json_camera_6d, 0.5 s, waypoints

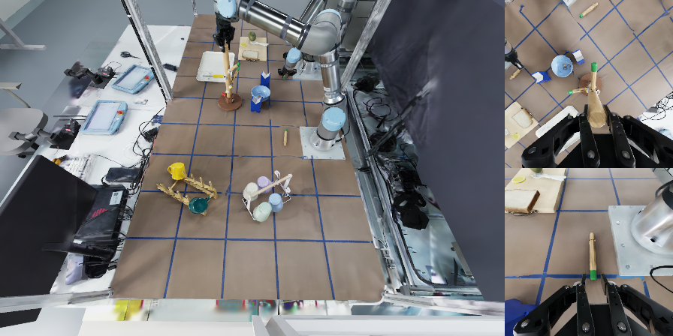R 251 -703 1530, -2 -2 100, 100 2 2, 34. L -145 -651 1093, -3 51 86, -65 64 -40, 35. Camera 1015, 3 -49 -87
{"right": {"position": [0.251, -0.703, 1.530], "rotation": [0.017, -1.000, -0.024, 1.000, 0.017, 0.022], "gripper": 0.034}, "left": {"position": [-0.145, -0.651, 1.093], "rotation": [0.757, 0.574, -0.311, -0.653, 0.643, -0.400], "gripper": 0.035}}

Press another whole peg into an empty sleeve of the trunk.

{"right": {"position": [0.249, -0.704, 1.550], "rotation": [0.019, -1.000, -0.015, 1.000, 0.018, 0.021], "gripper": 0.031}, "left": {"position": [-0.145, -0.651, 1.093], "rotation": [0.757, 0.574, -0.312, -0.653, 0.643, -0.400], "gripper": 0.000}}
